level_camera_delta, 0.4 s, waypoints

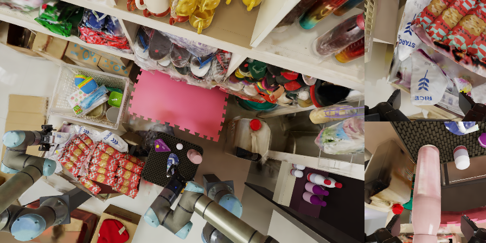R 69 1064 -167, 52 61 60, -77 2 64, 88. L -719 1240 -14, 0 100 0, -8 0 -100, 87. Camera 1202, 4 100 7, 100 -4 0

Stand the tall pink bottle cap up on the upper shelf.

R499514495506500499500 L500500500500500500501
